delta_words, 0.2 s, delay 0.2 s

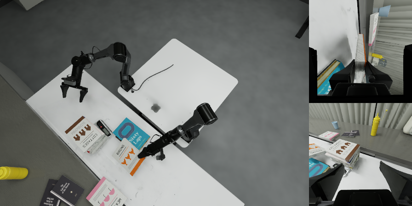R -496 936 429, -23 50 -83, -96 0 27, 98. L -79 1046 105, -81 42 -42, -34 -91 -25, 22. Camera 1181, 0 92 39, 100 0 0

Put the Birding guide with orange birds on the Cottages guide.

R right 0 tipaway 0 open 1 L left 21 up 108 away 9 tipnear 9 ccw 3 tipleft 6 close 22
